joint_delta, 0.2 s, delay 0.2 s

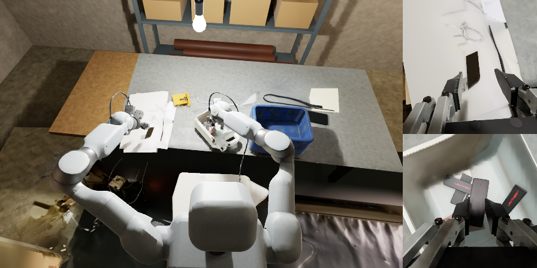R joints 32 81 -82 52 142 -41 38, 732 0 80, 39 8 -92, 20 -98 0, 23. L joints -64 -38 119 -80 -118 34 0, 649 398 141, 49 -9 -86, -18 -98 0, 45. Camera -115 38 1240, 55 2 -84, 3 -100 -1

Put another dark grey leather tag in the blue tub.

R581351502680522492532477 L485483538501479480513501
